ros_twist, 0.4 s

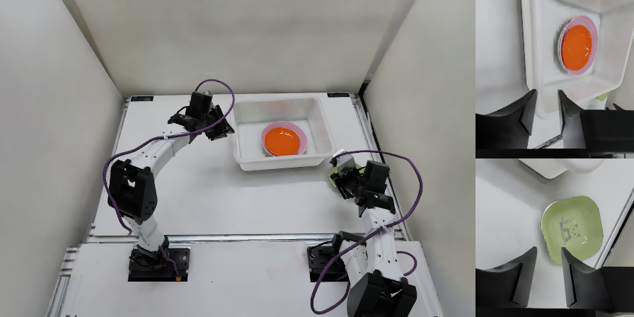R 235 -340 118, 73 13 -67, 47 -81 35, 33. L 411 69 190, 57 -45 -69, 10 -80 59, 28. Camera -178 31 967, 52 0 -85, -1 -100 -1

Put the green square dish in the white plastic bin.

right_twist: {linear: {x: 0.000, y: -0.009, z: -0.044}, angular: {x: -0.21, y: 0.03, z: 0.22}}
right_gripper: {position: 0.032}
left_twist: {linear: {x: -0.005, y: 0.012, z: -0.002}, angular: {x: -0.02, y: -0.01, z: 0.01}}
left_gripper: {position: 0.028}
